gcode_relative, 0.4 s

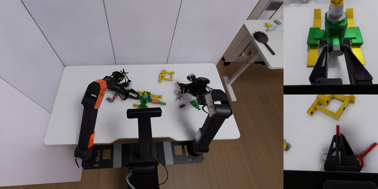R 411 -282 51, 74 46 -50, 40 -89 -22, 5. L 332 19 43, -28 -88 -38, -95 30 0, 29. Camera -144 24 921, 49 -3 -87, -5 -100 1

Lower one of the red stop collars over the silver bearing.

T1 G91 G1 X15.0 Y63.6 Z20.9 A10.9 B2.8 C-11.4 S0.0
T2 G91 G1 X-0.1 Y2.2 Z-2.5 A0.4 B0.0 C-0.1 S50.1
